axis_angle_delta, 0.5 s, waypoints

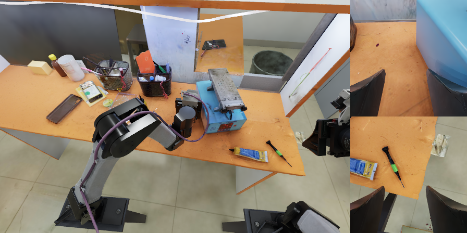R 226 -392 149, 66 12 -74, 16 -99 -2, 60. L 452 1 34, 99 -11 -9, -11 -99 -2, 59. Camera -21 8 624, 56 8 -83, 8 -100 -4

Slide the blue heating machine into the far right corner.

right position: -0.4 -0.2 -0.2; rotation: -0.36 0.65 -0.67 1.1; gripper: 6.0
left position: 0.0 0.6 1.3; rotation: -0.64 -0.71 0.30 0.7; gripper: 6.0
